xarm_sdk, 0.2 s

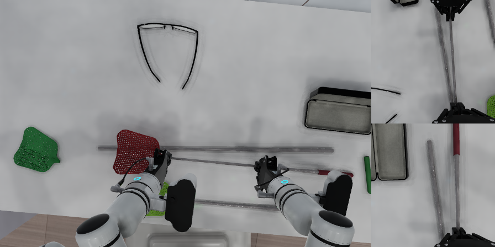R 309 -162 43, 16 12 -98, -98 13 -14, 5. L 332 57 82, 21 -20 -96, -96 12 -24, 8. Camera 454 -5 860, -5 2 -100, 1 -100 -2
right.set_servo_cartesian([309.5, -161.6, 42.8, -171.6, 8.2, -96.5])
right.set_gripper_position(71)
left.set_servo_cartesian([332.3, 57.2, 81.7, -165.8, -9.7, -99.6])
left.set_gripper_position(108)

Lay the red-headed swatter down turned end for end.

right.set_servo_cartesian([309.5, -161.7, 42.8, -171.6, 8.3, -96.6])
right.set_gripper_position(20)
left.set_gripper_position(0)
